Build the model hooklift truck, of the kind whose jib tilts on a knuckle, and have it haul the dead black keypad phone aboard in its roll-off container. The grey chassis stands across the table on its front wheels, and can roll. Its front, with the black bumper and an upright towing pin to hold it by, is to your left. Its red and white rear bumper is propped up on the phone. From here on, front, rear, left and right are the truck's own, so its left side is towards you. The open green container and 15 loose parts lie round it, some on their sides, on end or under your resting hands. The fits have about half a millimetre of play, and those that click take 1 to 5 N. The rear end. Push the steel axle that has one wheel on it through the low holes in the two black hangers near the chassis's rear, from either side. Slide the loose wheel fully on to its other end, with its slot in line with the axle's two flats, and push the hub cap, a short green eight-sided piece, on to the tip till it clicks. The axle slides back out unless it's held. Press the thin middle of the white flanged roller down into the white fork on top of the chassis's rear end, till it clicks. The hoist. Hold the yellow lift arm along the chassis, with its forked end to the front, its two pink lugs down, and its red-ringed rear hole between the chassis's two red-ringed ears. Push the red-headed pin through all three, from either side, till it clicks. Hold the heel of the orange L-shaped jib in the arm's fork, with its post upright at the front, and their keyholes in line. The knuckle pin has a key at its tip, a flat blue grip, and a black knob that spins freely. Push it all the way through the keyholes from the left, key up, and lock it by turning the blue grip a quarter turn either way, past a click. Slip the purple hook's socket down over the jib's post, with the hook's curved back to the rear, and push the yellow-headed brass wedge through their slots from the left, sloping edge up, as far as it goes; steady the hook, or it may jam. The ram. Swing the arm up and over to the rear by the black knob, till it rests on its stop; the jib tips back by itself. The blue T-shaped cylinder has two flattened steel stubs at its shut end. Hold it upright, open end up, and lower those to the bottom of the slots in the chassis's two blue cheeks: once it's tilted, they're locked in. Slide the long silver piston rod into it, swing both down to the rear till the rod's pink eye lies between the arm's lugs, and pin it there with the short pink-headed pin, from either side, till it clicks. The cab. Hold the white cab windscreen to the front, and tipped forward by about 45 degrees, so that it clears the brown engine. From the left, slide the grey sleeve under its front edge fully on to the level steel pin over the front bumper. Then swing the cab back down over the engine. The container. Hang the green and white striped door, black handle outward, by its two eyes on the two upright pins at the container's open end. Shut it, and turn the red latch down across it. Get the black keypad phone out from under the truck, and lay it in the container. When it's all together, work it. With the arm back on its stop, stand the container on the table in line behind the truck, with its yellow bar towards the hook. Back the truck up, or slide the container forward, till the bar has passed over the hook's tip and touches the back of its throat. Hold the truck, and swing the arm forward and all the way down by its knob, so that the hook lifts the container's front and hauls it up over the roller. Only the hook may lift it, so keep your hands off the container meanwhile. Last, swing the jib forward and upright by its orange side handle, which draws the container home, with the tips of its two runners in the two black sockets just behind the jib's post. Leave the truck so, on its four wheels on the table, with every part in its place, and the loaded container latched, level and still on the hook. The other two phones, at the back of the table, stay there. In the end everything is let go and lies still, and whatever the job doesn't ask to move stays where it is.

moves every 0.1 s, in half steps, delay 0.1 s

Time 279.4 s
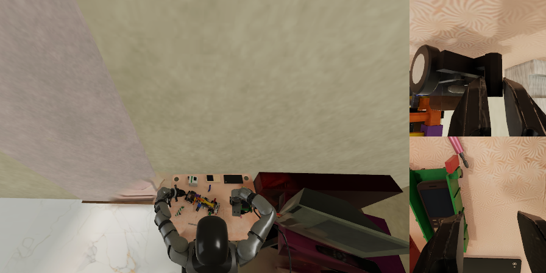C550 R551764330515599503402515511041e574694303 L471779353566570525465500594013e452723302

R423490494512508495500
R429492493509506498500
R433492494509508496500e468514520
R425492494511510497500e456516523
R425492494509508498500
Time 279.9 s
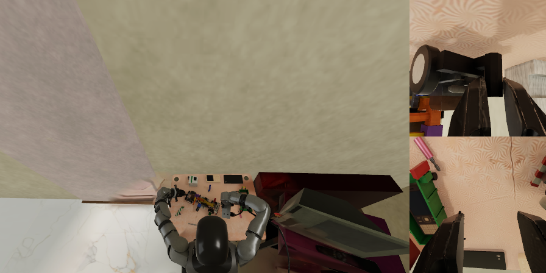C550 R537764328521597509403520517041e566695307 L471779353566570525465500594013e452723302

R427492493511510497500
R421494493512510495500
R417494492512510495500
R421496493512512495500
R419496495514512495500
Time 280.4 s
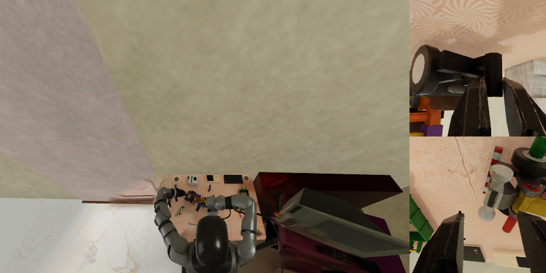C550 R520764326529594516406525524041e548698311 L471779353566570525465500594013e452723302

R423498494513510497500e410498496
R422498496513512497500e408496488
R425504494512514495500
R434508492509514496500
R443504497509512496500
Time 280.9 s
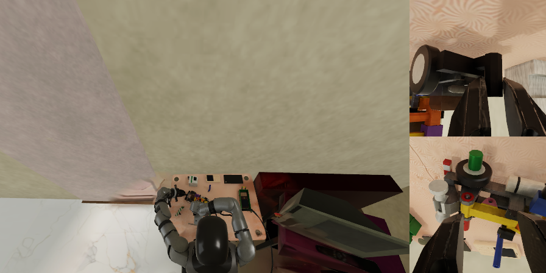C550 R503765324535591522409527532041e529700308 L471779353566570525465500594013e452723302

R451502499509510498500e437504471
R455502498509508498500e444502468
R468504497504508499500
R474506497502506499500
R478504498
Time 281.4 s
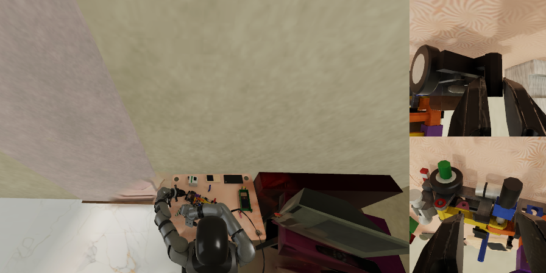C550 R495766323538589526411527537041e519703302 L471779353566570525465500594013e452723302

R480506497502504499500
R482506497e477504479
R484506498e475502479
R484506498500504500500
R488506497
